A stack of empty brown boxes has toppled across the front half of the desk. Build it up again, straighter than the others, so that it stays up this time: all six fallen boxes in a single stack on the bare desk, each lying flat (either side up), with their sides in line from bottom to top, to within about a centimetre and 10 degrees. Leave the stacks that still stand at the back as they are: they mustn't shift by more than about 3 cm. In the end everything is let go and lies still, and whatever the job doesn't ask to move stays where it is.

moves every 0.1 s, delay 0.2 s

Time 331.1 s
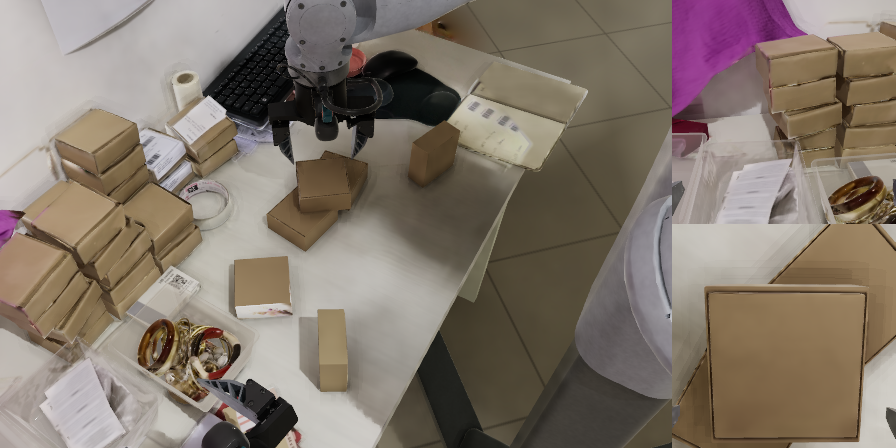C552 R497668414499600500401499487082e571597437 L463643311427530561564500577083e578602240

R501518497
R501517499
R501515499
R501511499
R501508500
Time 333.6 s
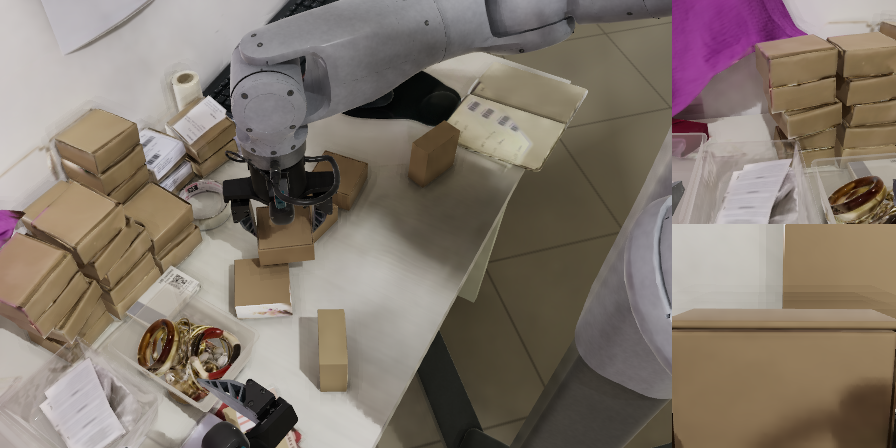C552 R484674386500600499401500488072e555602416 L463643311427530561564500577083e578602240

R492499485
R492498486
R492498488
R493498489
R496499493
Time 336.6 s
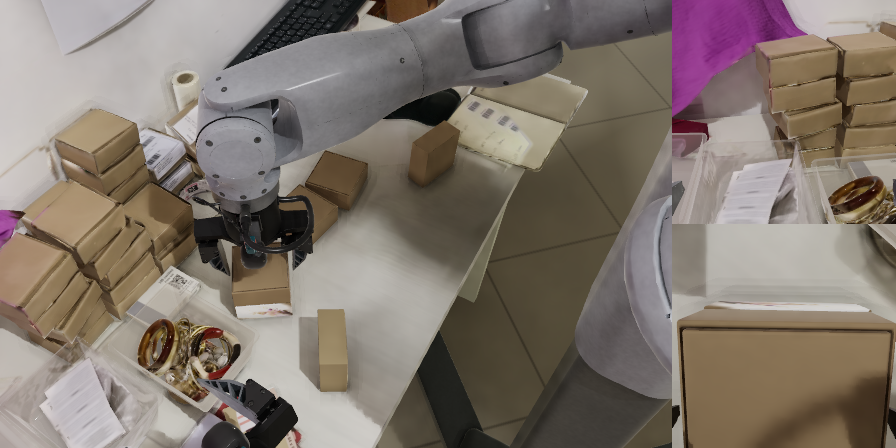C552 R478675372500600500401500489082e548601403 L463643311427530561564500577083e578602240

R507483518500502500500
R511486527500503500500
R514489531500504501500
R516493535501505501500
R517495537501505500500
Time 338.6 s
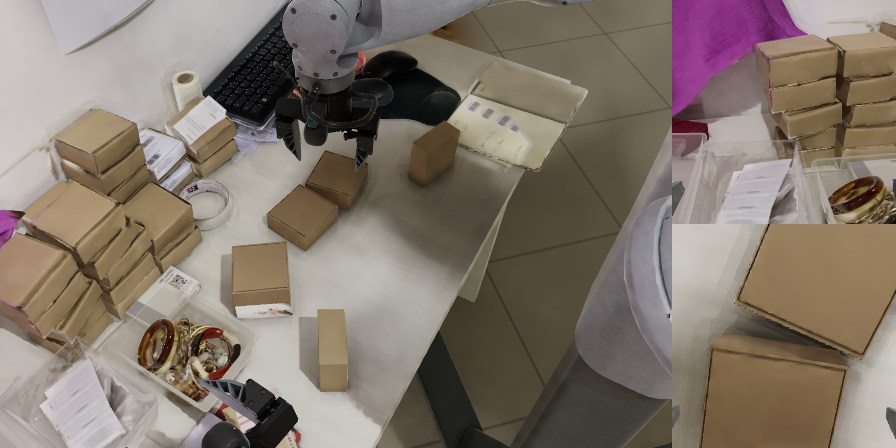C552 R500671417500600500403500525082e574599437 L463643311427530561564500577083e578602240

R505503508500504500500
R505503506499504500500
R504502506499504500500
R505503507500503500500e504496504
R503502506500503500500
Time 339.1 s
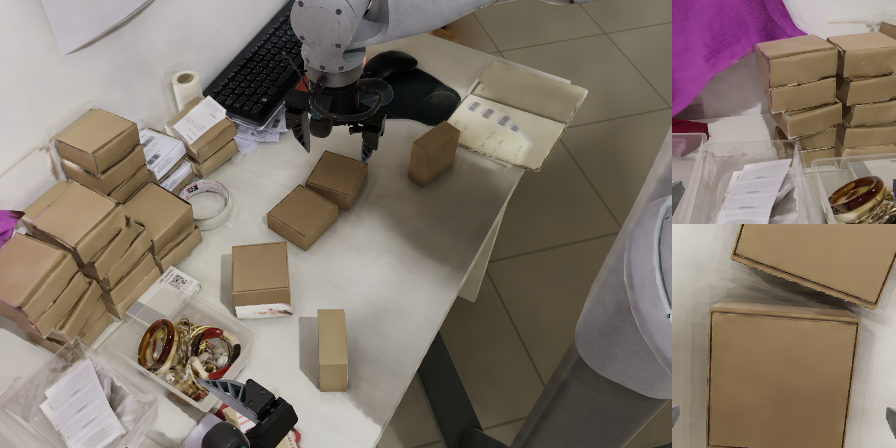C552 R502673422500600500406500533082e577599439 L463643311427530561564500577083e578602240

R503501507
R502500506500502500500
R502500504
R502501503500502500500
R502501503500503500500
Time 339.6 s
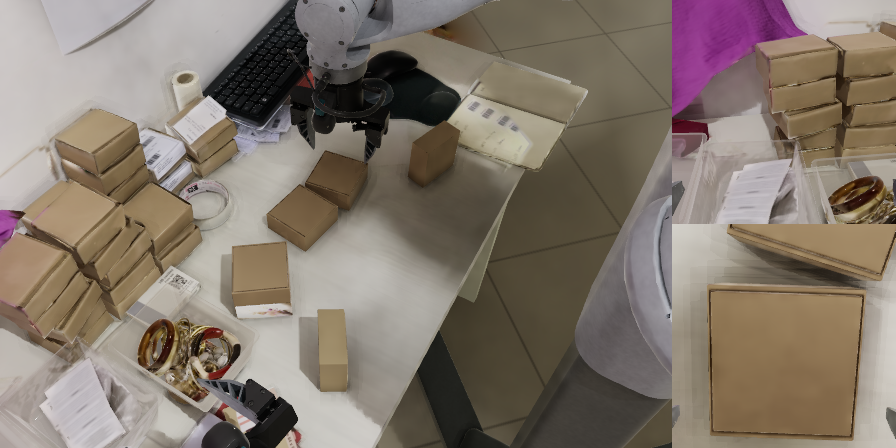C552 R503674425500600500407500537082e579599440 L463643311427530561564500577083e578602240

R502501502
hold
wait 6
R498503496
R497506493
R496511490500499500500
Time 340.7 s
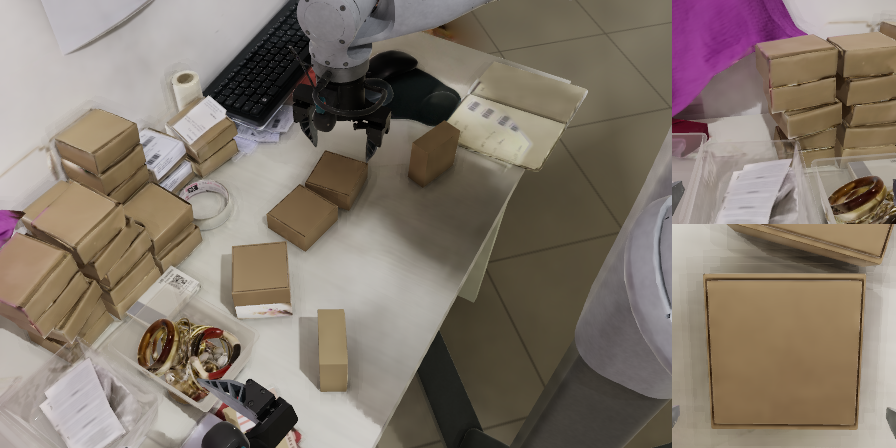C552 R504675426500600500408500539082e579599440 L463643311427530561564500577083e578602240

R496514490
R499516494
R500518498
R501517500
R501515499
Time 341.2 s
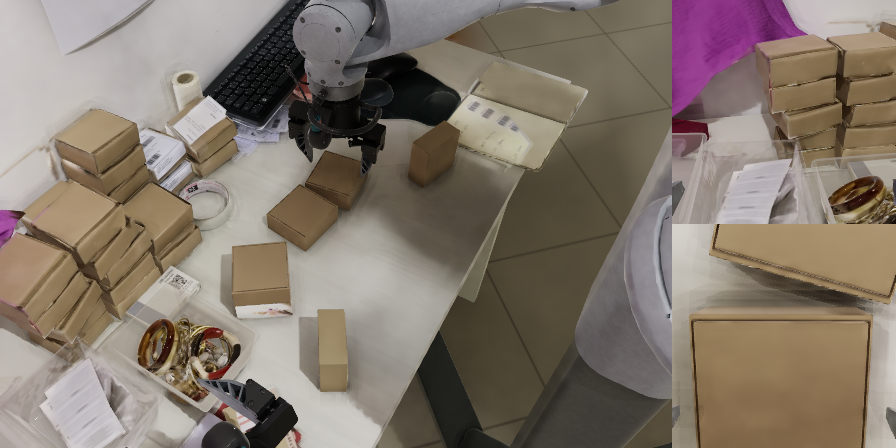C552 R502680422499600499408500539082e577602438 L463643311427530561564500577083e578602240

R500511499
R501508499
R500505499501499500482
R500503500501499500482
R500501500500499500490
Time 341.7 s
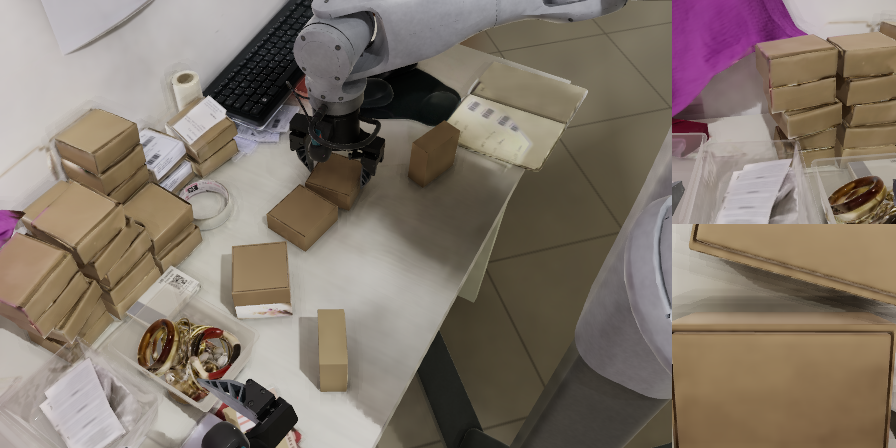C552 R502686422500600500408500539078e577604436 L463643311427530561564500577083e578602240

R500501500500499500492e501505497
R501496500500500500492e501504498
R501493498499500499492
R503484500
R505477503
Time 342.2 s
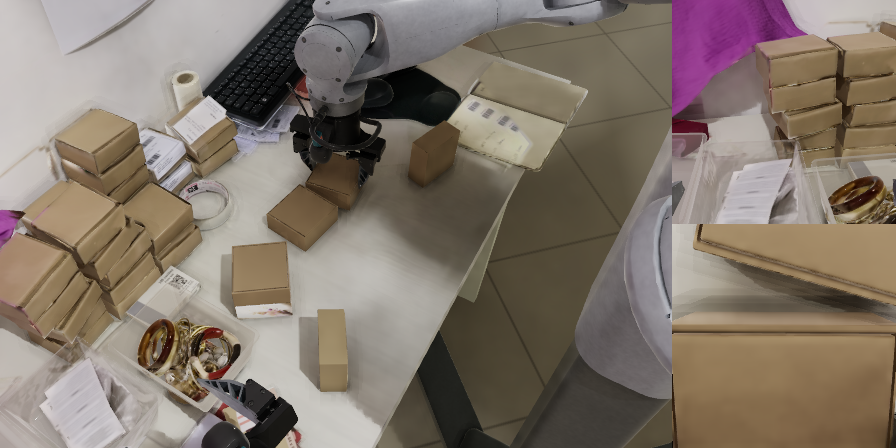C552 R503686422500600499408500539072e578605436 L463643311427530561564500577083e578602240

R500469494
R496465484
R490466476501497501490
R488469474501496501490
R486474473501496502490
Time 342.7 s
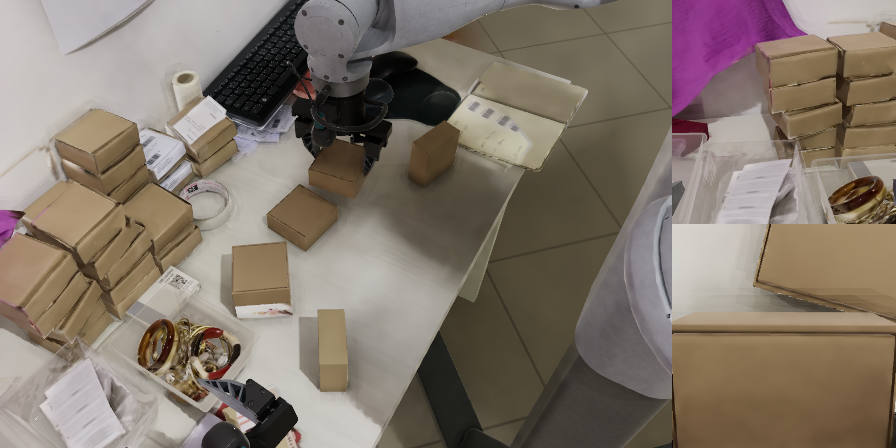C552 R504673417501600499408501539072e577600438 L463643311427530561564500577083e578602240

R485479474501495502490e481486496
R486485475500495501490e479486494
R484487477501495501490
R484491478501494500490
R485493477501493500490
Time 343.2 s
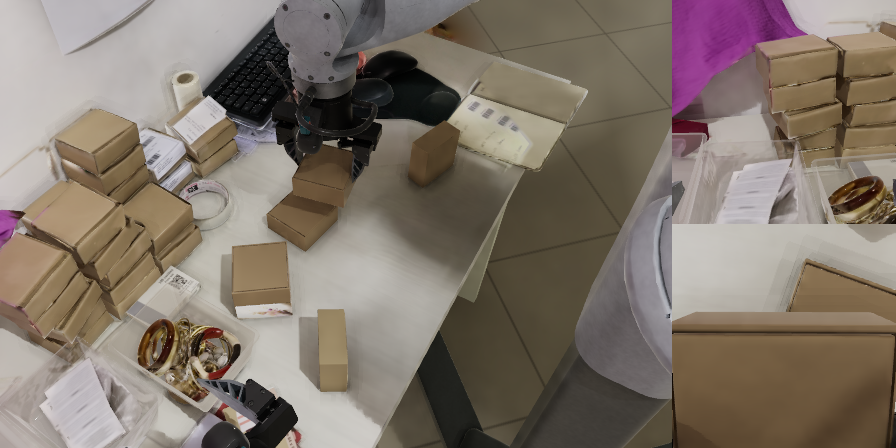C552 R498663403500600499405501532072e569595436 L463643311427530561564500577083e578602240

R485496479501493501490
R485497479500493501490
R485499480500493501490
R485500481501493501490
R486501482501492500490
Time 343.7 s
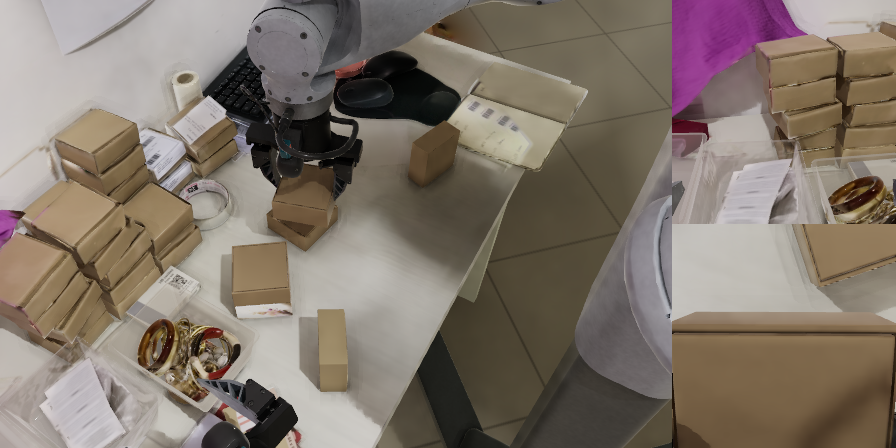C552 R492661392500600499402500522072e560594429 L463643311427530561564500577083e578602240

R486501482500492500490
R486502483500493501490
R487502483500493501490
R488502484500492500490
R488502485501493500490
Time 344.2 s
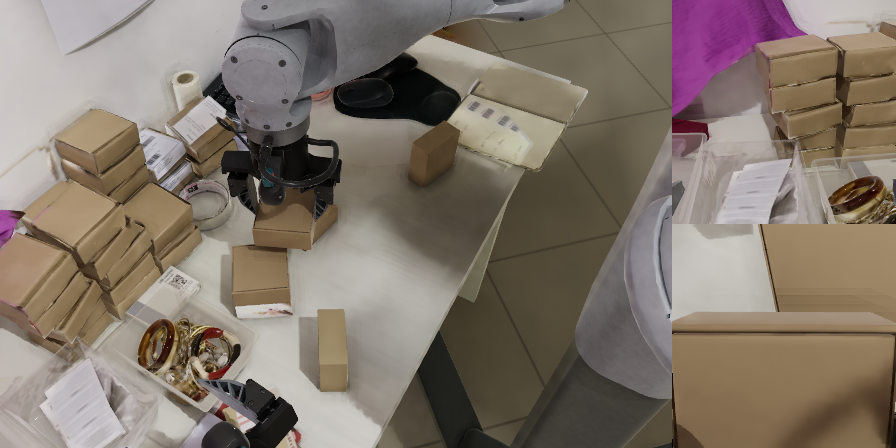C552 R486663383500600499400500509072e553594421 L463643311427530561564500577083e578602240

R489502486501494500490
R490502488500494500490
R493501493500496501490e497506489
R495500494500496501490e498507490
R497502491499496499490
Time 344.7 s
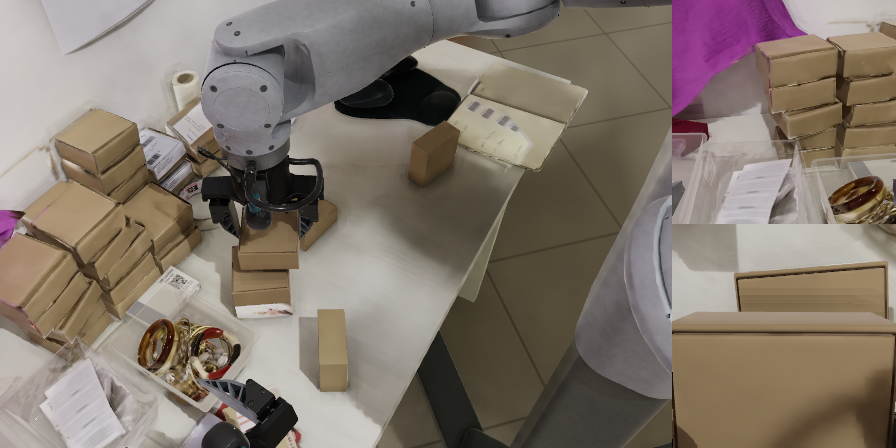C552 R481664377500600500400500498072e549594413 L463643311427530561564500577083e578602240

R496502493500497499490
R496501494501497500490
R496500495
R496500496500497501490
R496500499
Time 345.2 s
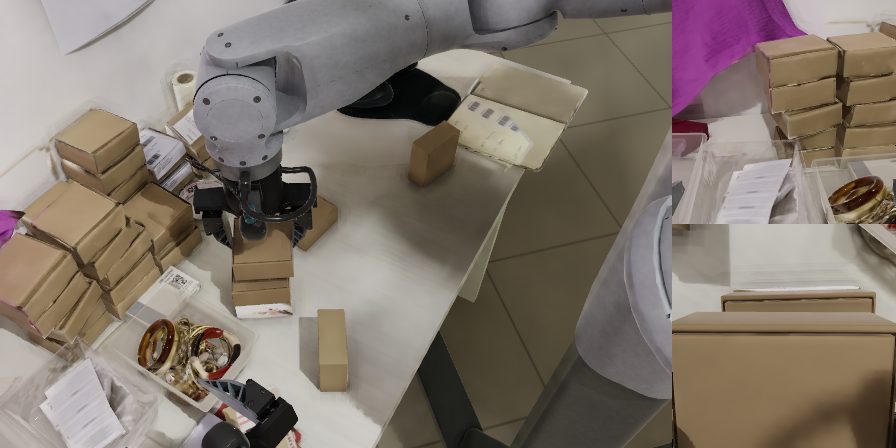C552 R479665374501600500400500493072e547595409 L463643311427530561564500577083e578602240

R497500499
R497500497501498500490
R498499497e499504493
R498499499e500504496
hold
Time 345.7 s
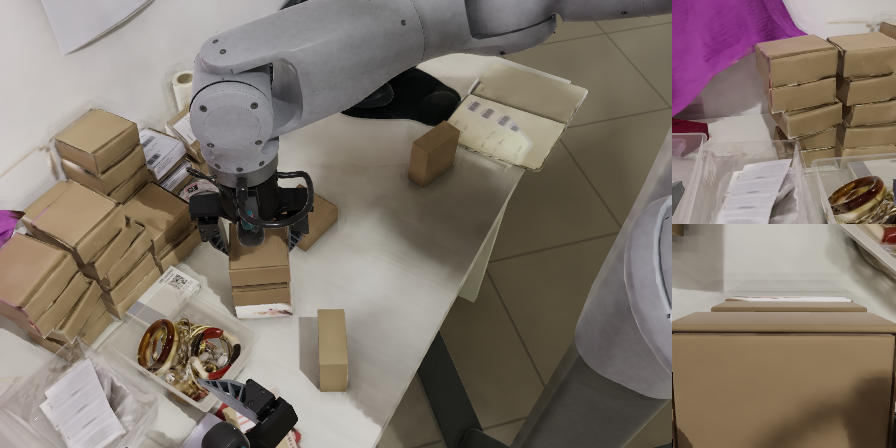C552 R478666373500600500401500490072e547595407 L463643311427530561564500577083e578602240

hold
hold
hold
hold
hold
hold
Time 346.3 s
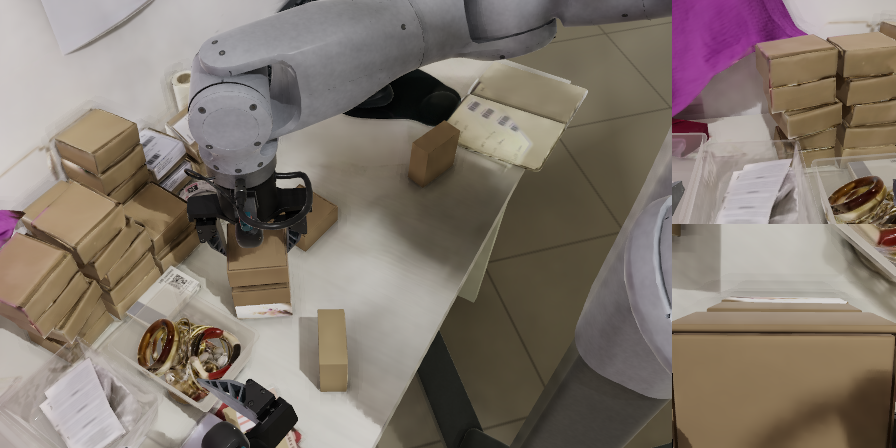C552 R477666372500600500401500489072e547596406 L463643311427530561564500577083e578602240

R500503501
R500507501
R500508500
R500508500
R500505500500500500514
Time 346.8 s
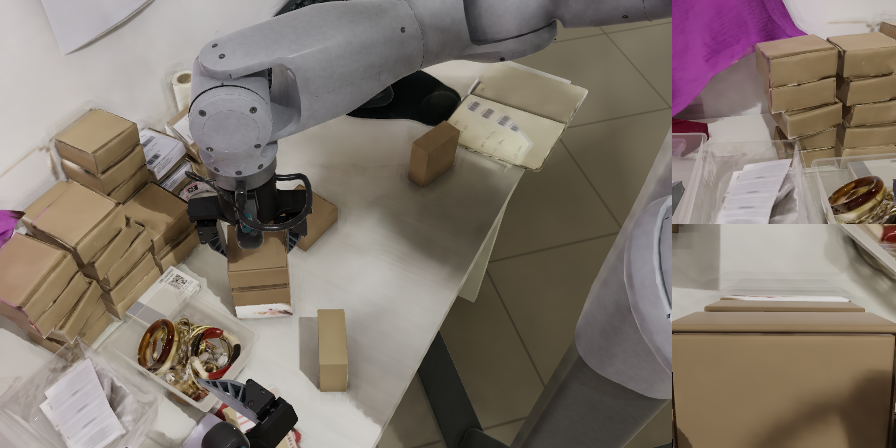C552 R477667372500600500401500489072e547596406 L463643311427530561564500577083e578602240

R500502500500500500511
R499500500500500500508
hold
R500495500
R500491500e501501501
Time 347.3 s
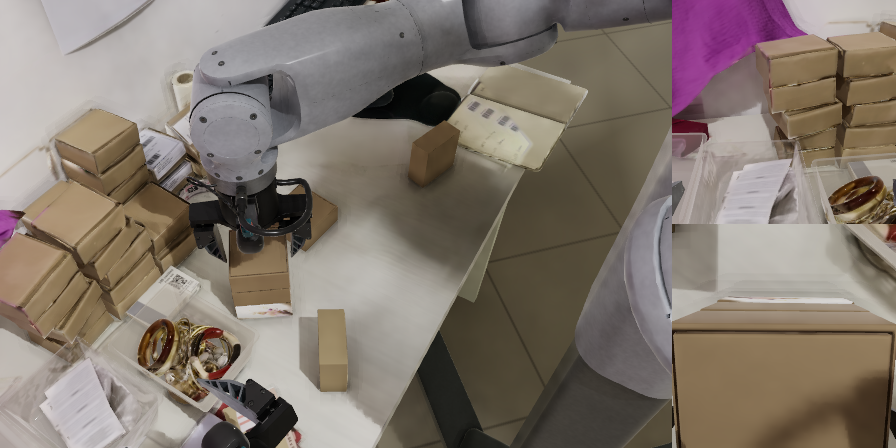C552 R478669372500600500401500489082e547597406 L463643311427530561564500577083e578602240

R499485501e500498502
R500482499
R505484512498501501500
R509487525496503502500
R514494535494505502500
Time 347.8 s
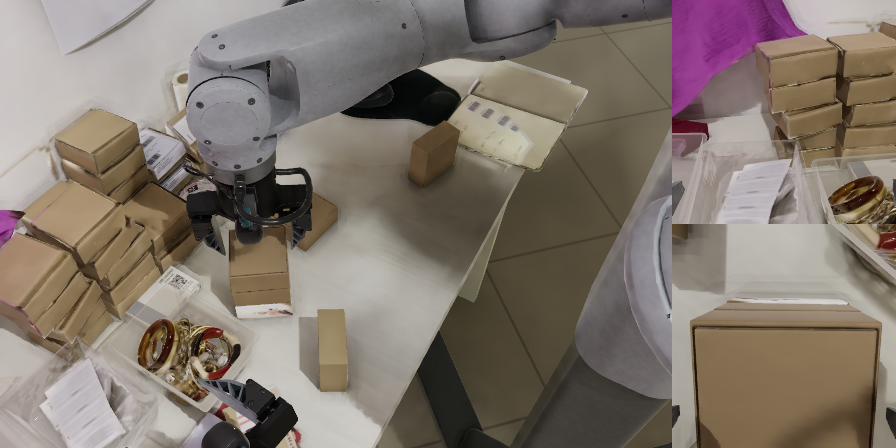C552 R478663372500600499401500489082e548596408 L463643311427530561564500577083e578602240

R516497536493506502500
R511501525495505501500
R510503523493506501500e520500525
R513504525490507502500e528502530
R515507537490509503500
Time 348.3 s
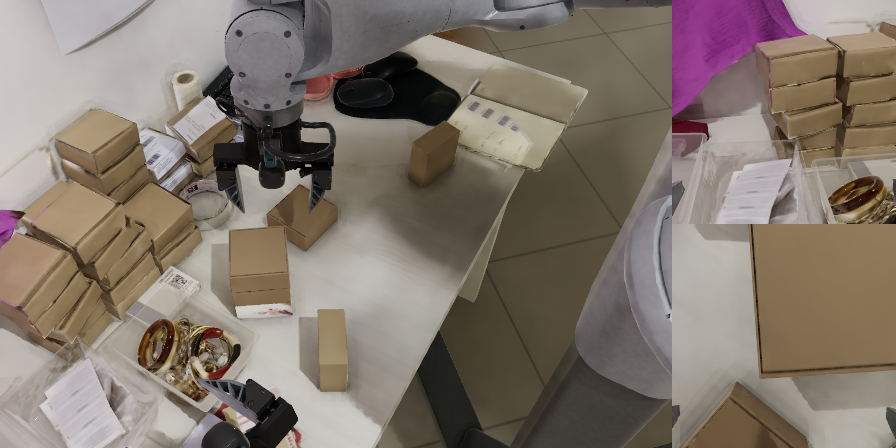C552 R483661385496599488400496496082e558598423 L463643311427530561564500577083e578602240

R516510533487510504500
R516513529486511503500
R515514527485511503500e537507519
R514514524485511504500e535506516
R514514527486512503500
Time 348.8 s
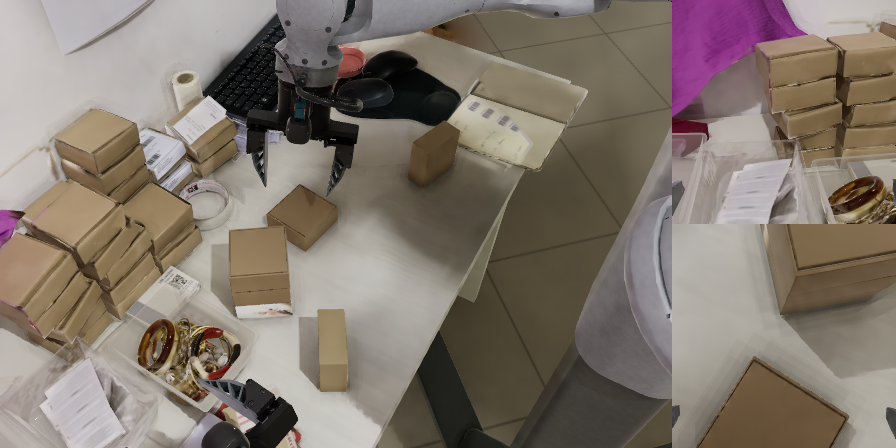C552 R489664397486593467401490513082e574603434 L463643311427530561564500577083e578602240

R513515521484512503500
R511516520484512504500
R511516518485512503500
R510515516485511503500
R509514513485510503500
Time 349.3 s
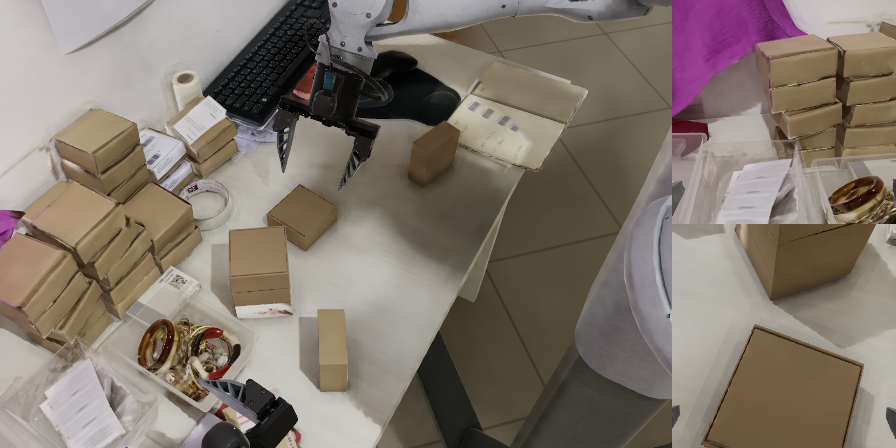C552 R494670407470578446407489535082e589607439 L463643311427530561564500577083e578602240

R508513512487510502500
R505509508492507501500
R504507506493506501500
R503506506492506502500
R504508506493505502500
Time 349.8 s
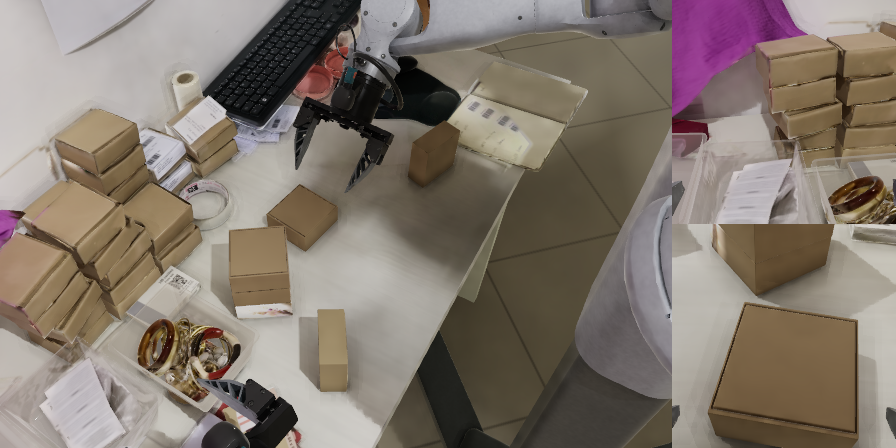C552 R496674412458564435414494551082e596612437 L463643311427530561564500577083e578602240

R503506504494504501500
R501505502494504501500
R501505502494504502500
R501504501496503501500
R501504501497503500500
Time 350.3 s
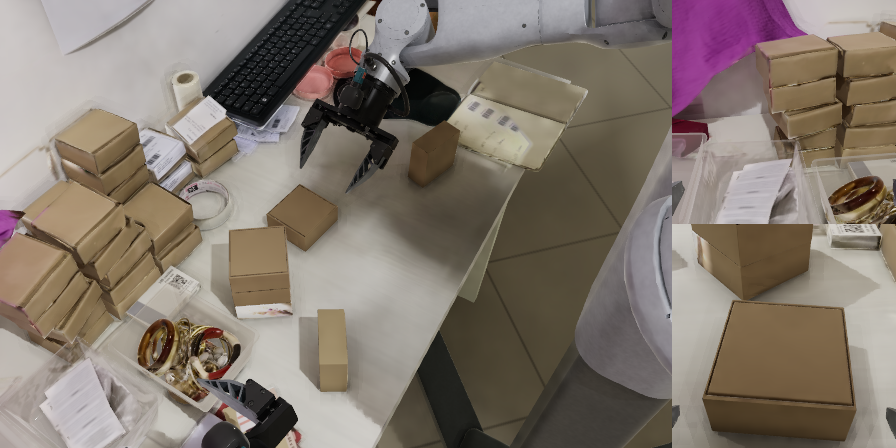C552 R497677414450554432418498558082e598614435 L463643311427530561564500577083e578602240

R500503500496503501500
R500503500497502501500
hold
hold
hold
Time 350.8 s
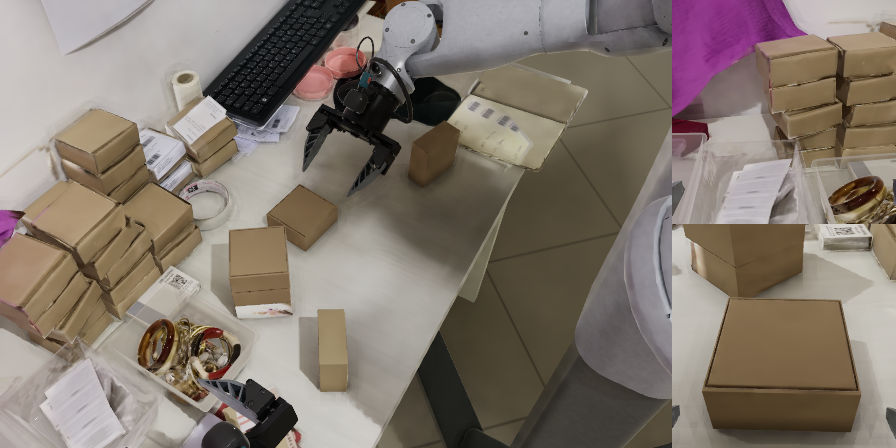C552 R498679414447550432421500561082e598616434 L463643311427530561564500577083e578602240

hold
R498498497
R496498493
R493500488
R492502486
R490508484
R489514484
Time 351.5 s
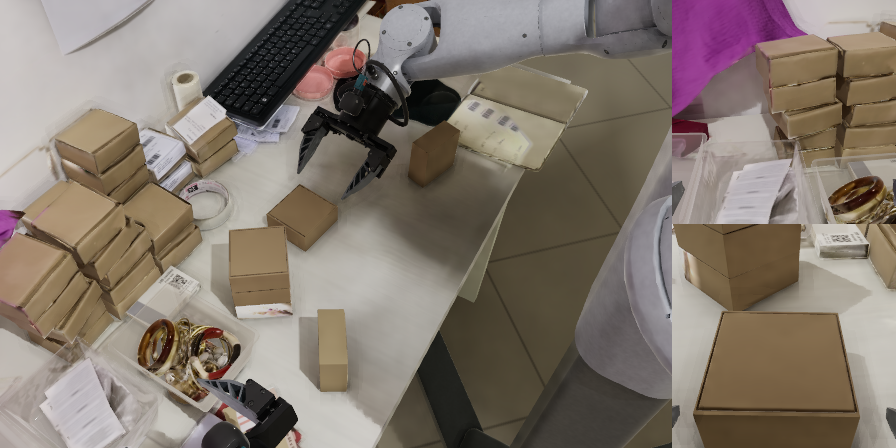C552 R495678412446549432421500562082e597617433 L463643311427530561564500577083e578602240

R490515486
R491512488
R492508491
R494506493
R497503497501499500482
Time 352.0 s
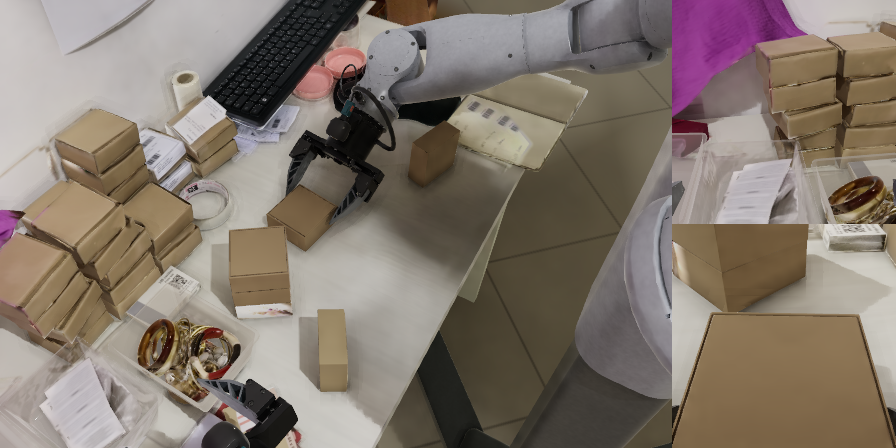C552 R491684405446549432421500562082e592619429 L463643311427530561564500577083e578602240

R499501499501499500482
R499500500500500500490
R499500500500500500492
R500495500500500500492
R500491500500500500492
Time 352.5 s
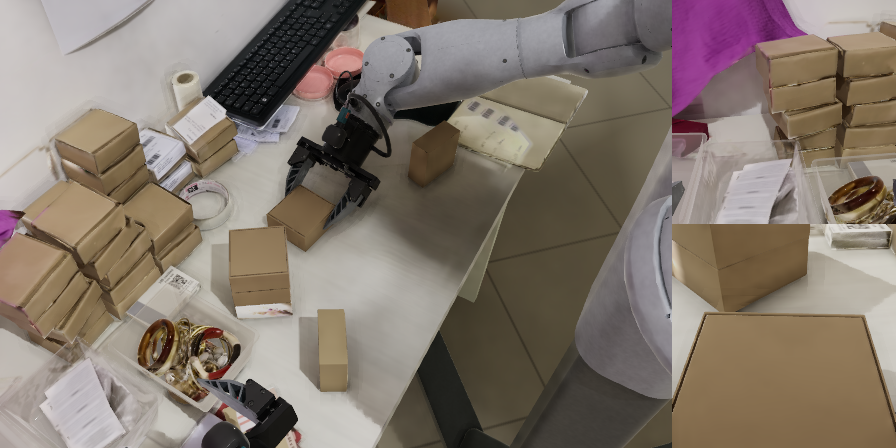C552 R490686404447550431421500561073e591619428 L463643311427530561564500577083e578602240

R497478501500502500490
R494468501500504500490
R493463500501505501490
R494465499501506500490
R494467497500508500490
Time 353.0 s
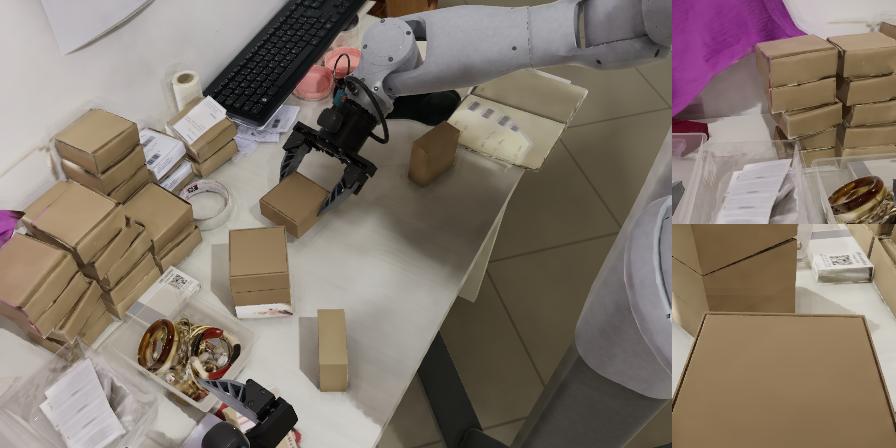C552 R488676403444550434424500565073e595618431 L463643311427530561564500577083e578602240

R493468496500509500490
R494471489500509500490
R493472485500510501490
R495480477500510501490
R497488473500511500490
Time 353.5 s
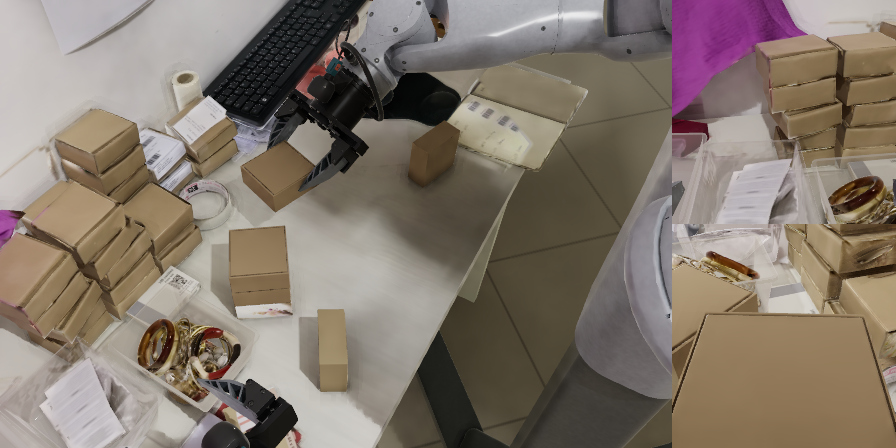C552 R483660401434550445436500577072e603618432 L463643311427530561564500577083e578602240

R498493470499510500490e509518479
R497495469498510500490
R496498471498511500490
R497499472499511501490
R498499475499511500490
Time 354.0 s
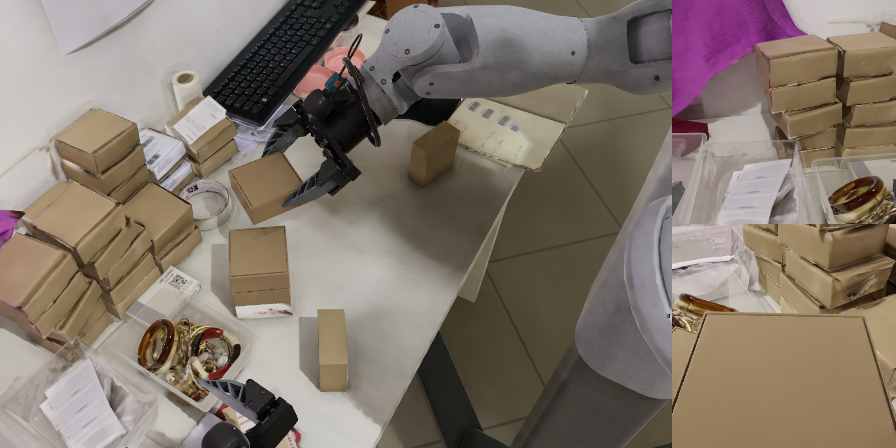C552 R480655390423551460454499589072e607625424 L463643311427530561564500577083e578602240

R498500475498510500490
R497500478499509501490
R498502480499509500490
R500501486499505500490
R500500487499504500490
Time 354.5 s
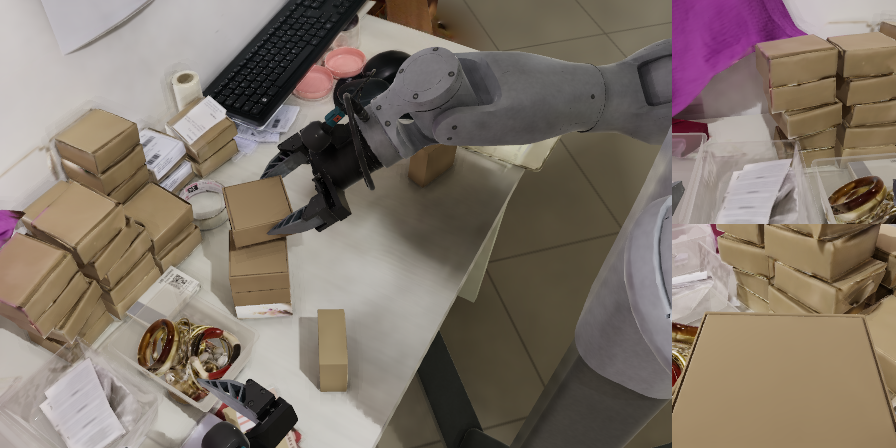C552 R478655380417550477473499596072e609632411 L463643311427530561564500577083e578602240

R499501491500506500490
R499500488499505500490
R499501490499504499490
R499500492499503500490
R499500492499503500490
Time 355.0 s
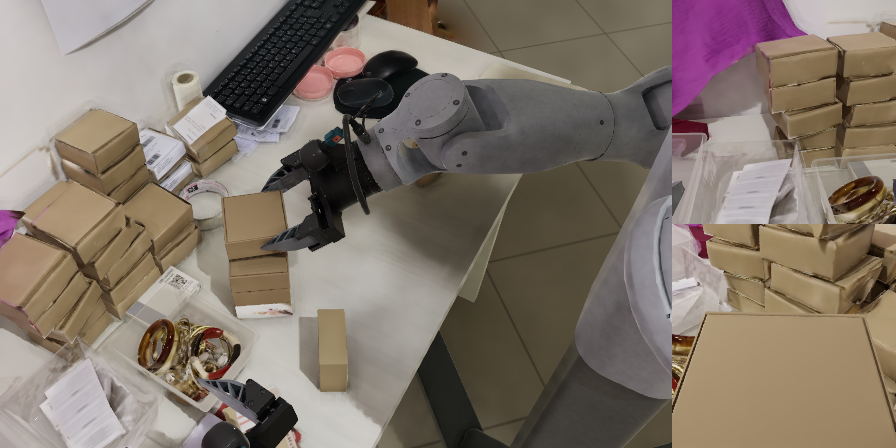C552 R478656376415550485482499598072e609635402 L463643311427530561564500577083e578602240

R500501495
R500501494500503500490
R500502496500504500490
R501501494e499500498
R501501497e499499503
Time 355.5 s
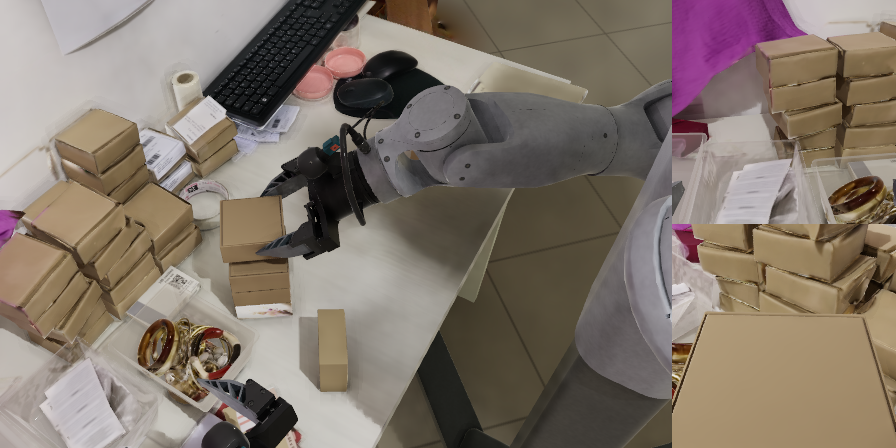C552 R477656374414550490488500599072e608636398 L463643311427530561564500577083e578602240

hold
hold
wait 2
R500504501
R501508501
R501510500
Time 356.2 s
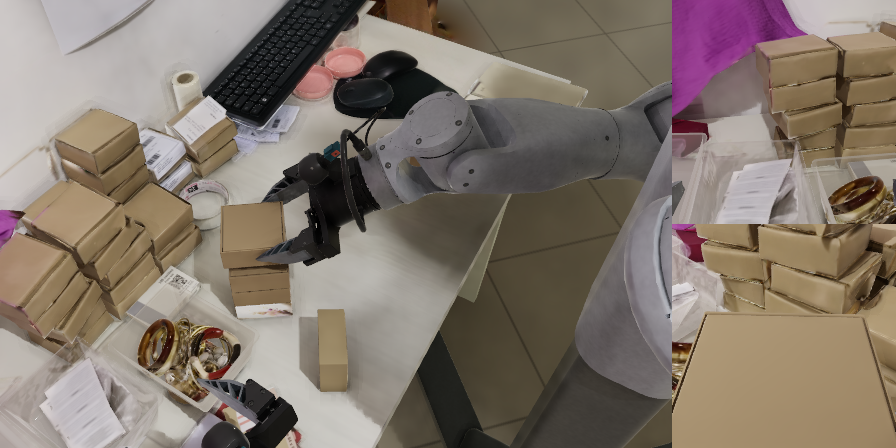C552 R477656373414550491489500599072e608637397 L463643311427530561564500577083e578602240

R502510499
R502507499501500499514
R501505499501500499511
R501502500500500500508
R501501500
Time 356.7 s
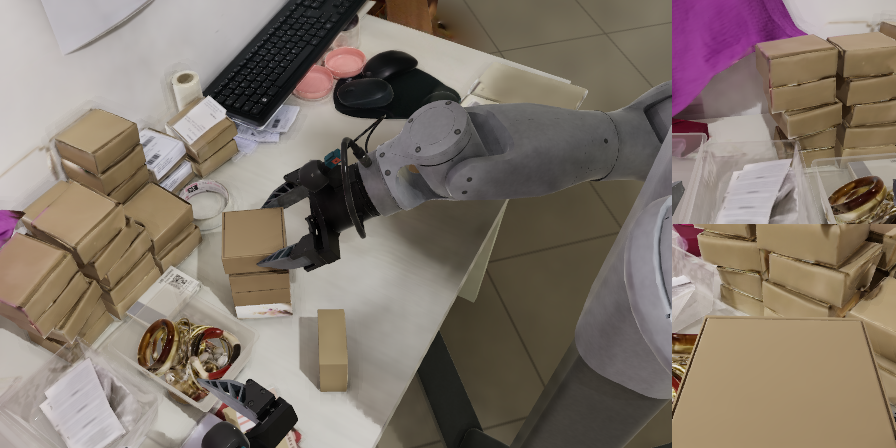C552 R477659373414550491489500599078e609636398 L463643311427530561564500577083e578602240

R503496500
R504491500
R505485501
R507482501
R512483497500500497500
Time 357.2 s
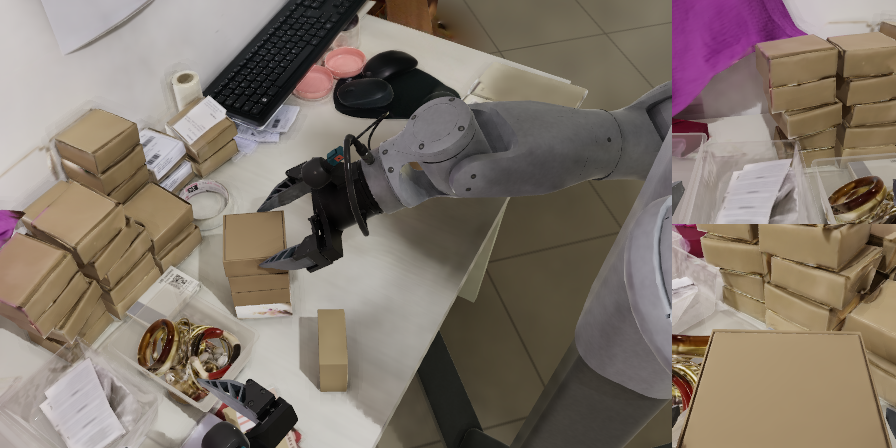C552 R478657373414550491489500599082e609636397 L463643311427530561564500577083e578602240

R516487492500500494500
R518490486500500492500
R519493483500501490500e496502488
R518497479500501488500e479495524
R516499477500500487500
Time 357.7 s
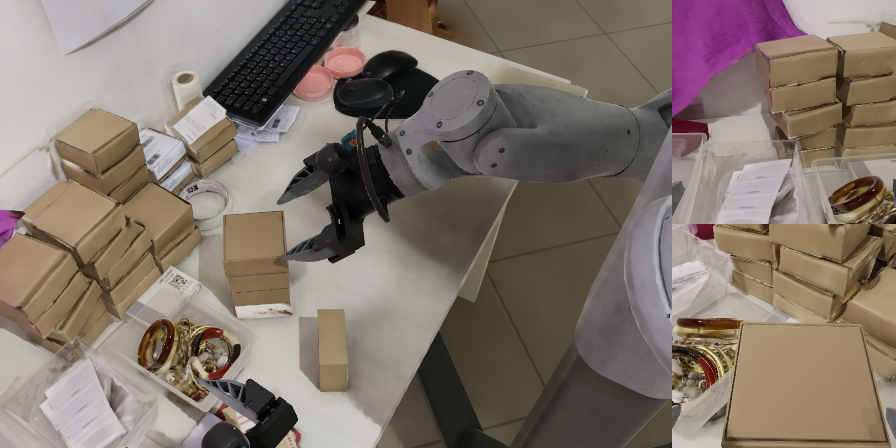C552 R486652370420559493490499600082e609637396 L463643311427530561564500577083e578602240

R515505481504499483500e452484546
R515509480505499480500e449485528
R513511481505500478500e448487510
R510511480504500478500e441480512
R506508480503500479500e420447541
